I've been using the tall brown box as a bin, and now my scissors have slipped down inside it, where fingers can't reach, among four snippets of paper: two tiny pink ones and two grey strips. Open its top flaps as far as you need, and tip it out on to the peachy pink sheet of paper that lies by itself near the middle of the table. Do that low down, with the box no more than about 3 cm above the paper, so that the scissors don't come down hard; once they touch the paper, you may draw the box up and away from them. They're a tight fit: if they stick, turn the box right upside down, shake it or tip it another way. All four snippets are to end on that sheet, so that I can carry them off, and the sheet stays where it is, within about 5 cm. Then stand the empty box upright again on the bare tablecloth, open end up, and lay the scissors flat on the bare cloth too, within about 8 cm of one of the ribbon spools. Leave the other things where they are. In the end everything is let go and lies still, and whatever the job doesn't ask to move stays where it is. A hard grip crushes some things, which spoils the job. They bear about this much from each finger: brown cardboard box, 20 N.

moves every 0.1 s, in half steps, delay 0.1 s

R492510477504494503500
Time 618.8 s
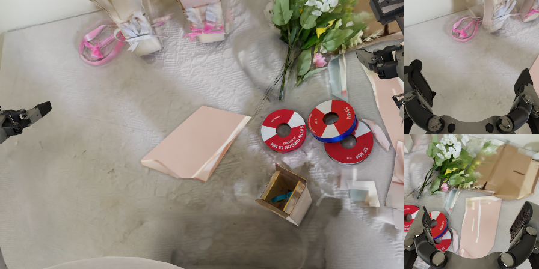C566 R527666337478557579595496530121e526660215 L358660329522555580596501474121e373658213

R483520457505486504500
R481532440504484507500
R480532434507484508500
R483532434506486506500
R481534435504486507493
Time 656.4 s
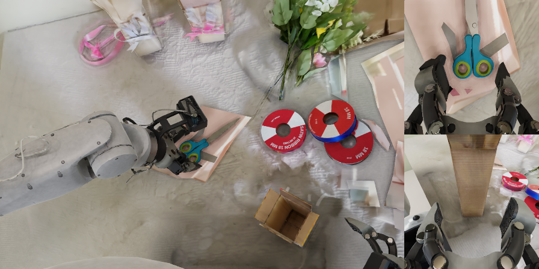C566 R493685257418517555555500583091e576601223 L425715307527595516550500413067e345625261

L499502498498500501488
L500502500499500503488
L500500500500500500488
L500500500500500500488
L498500501500500500494
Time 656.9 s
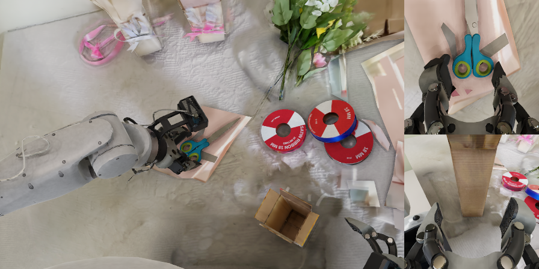C566 R493685257418517555555500583091e576601223 L425715307527595516550500413058e345625261

L500500500500500500494
L500488500500500500494
L500476500500500500504
L501450502
L502430504
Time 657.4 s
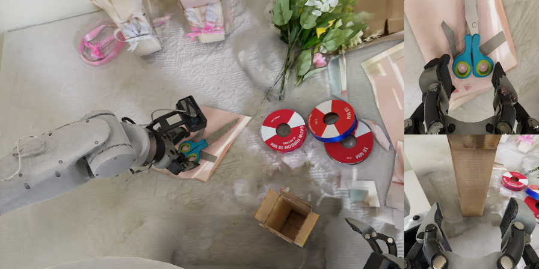C566 R493685257418517555555500583091e576601223 L425711306526595515550500413058e344624261

L503450505
L501480506e497504495
Le501510493
hold
hold
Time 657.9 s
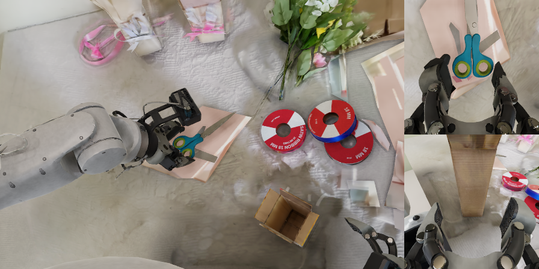C566 R493685257418517555555500583091e576601223 L425705307527595516550500413058e342623261

hold
L527498490500508500500
L553498480500516500500
L572498473500522500500
L568498475500522500500
L568498475500522500500
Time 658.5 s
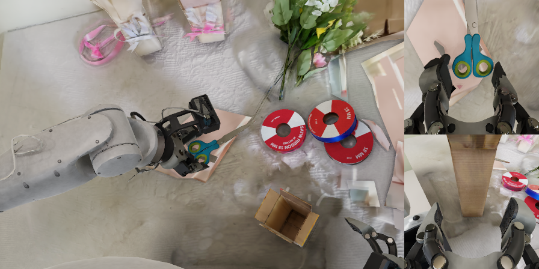C566 R493685257418517555555500583091e576601223 L435704303528595512540500408058e348624263

L544500485500512500500
L544500485500512500500e532518505
L555500479501518502500e543520508
L575498471499522498500
L545500482500512500500
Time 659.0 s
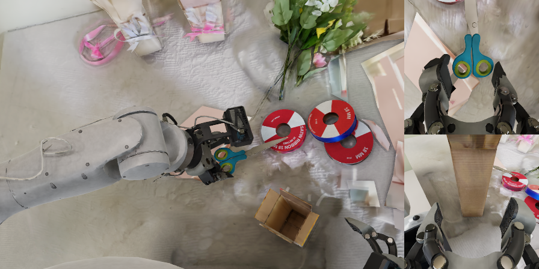C566 R493685257418517555555500583091e576601223 L451704296530595507523500403058e358628267

L531516490501508502500
L533532489500510500500
L527546488499508498500
L506556494
L497544499
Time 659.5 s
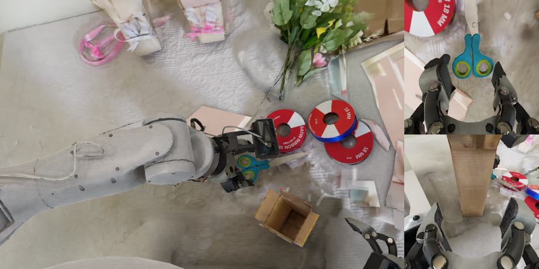C566 R493685257418517555555500583091e576601223 L457711294531595505517500401058e365630268

L499526498
L502512499
L502510499
L502506499500500500514
L502502499500500500514
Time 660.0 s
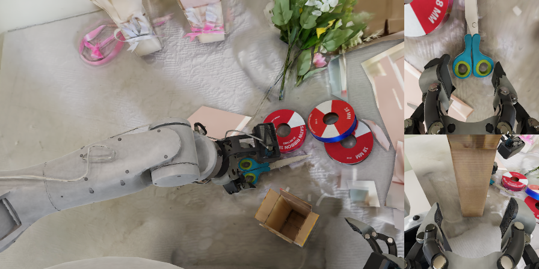C566 R493685257418517555555500583091e576601223 L457716294530595505517500401059e367632267

L502500499500500500510
hold
Le501508493
Le501508493
hold
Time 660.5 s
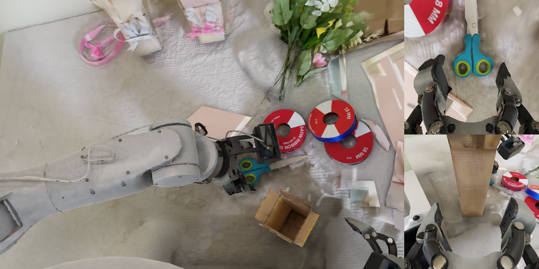C566 R493685257418517555555500583091e576601223 L457716294530595505517500401070e367633267

L500486500
L500472500
L501442502
L500420504
L501402506
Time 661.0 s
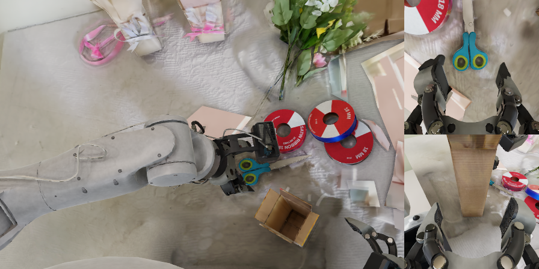C566 R493685257418517555555500583091e576601223 L457706293530595505517499401070e365630268

L501398506
L501438506
L501478506
hold
hold
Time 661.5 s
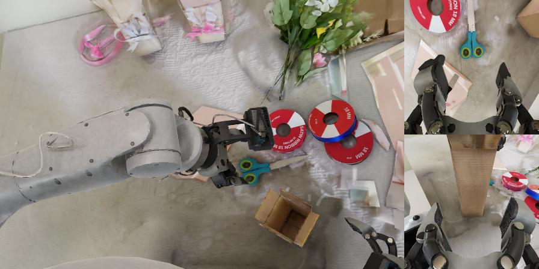C566 R493685257418517555555500583091e576601223 L457694294531595505517500401070e363626270

hold
hold
hold
hold
hold
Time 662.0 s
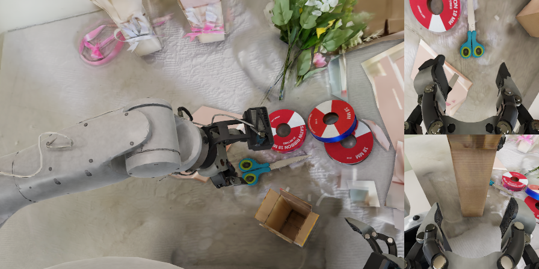C566 R493685257418517555555500583091e576601223 L457693294530595505517500401070e363626270

hold
hold
hold
hold
hold
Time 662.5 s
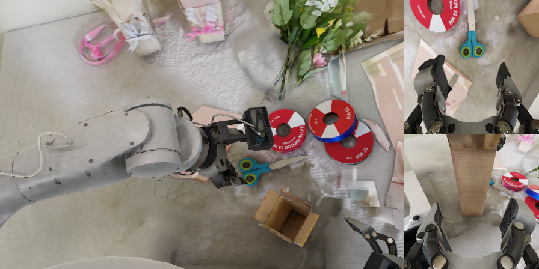C566 R493685257418517555555500583091e576601223 L457693294530595505517500401070e363626270

hold
hold
hold
hold
hold
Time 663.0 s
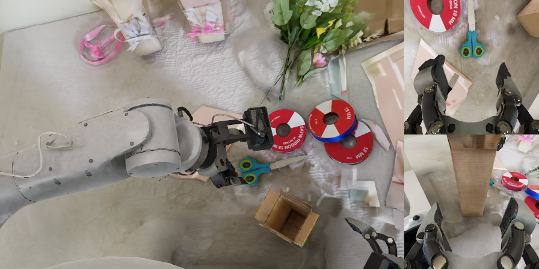C566 R493685257418517555555500583091e576601223 L457693294530595505517500401070e363626270

done
